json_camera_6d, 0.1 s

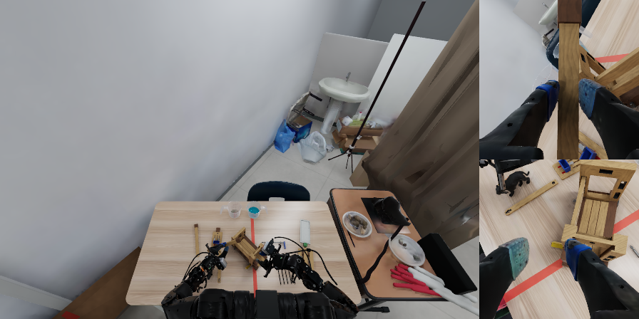R 93 469 968, -71 18 68, 52 -52 68, 31. L -69 451 1058, 66 -49 57, 46 86 21, 18. Camera 1221, 1 -71 -71
{"right": {"position": [0.093, 0.469, 0.968], "rotation": [-0.474, -0.836, -0.277, 0.519, -0.519, 0.679], "gripper": 0.031}, "left": {"position": [-0.069, 0.451, 1.058], "rotation": [0.597, -0.121, -0.793, 0.459, 0.862, 0.214], "gripper": 0.018}}

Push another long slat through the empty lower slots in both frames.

{"right": {"position": [0.091, 0.469, 0.967], "rotation": [-0.478, -0.833, -0.278, 0.520, -0.524, 0.675], "gripper": 0.031}, "left": {"position": [-0.045, 0.452, 1.045], "rotation": [0.531, 0.162, -0.831, 0.288, 0.889, 0.357], "gripper": 0.000}}
